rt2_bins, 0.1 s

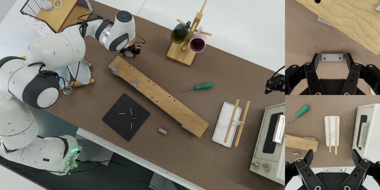R 565 -369 381, -5 -5 -100, 0 -100 5, 88. L 655 296 12, -1 1 -100, -32 95 1, 63. Camera 228 16 979, 23 10 -97, 41 -91 0

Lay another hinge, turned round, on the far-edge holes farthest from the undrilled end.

0 128 128 128 128 128 128 0 128 128 128 128 128 128 86
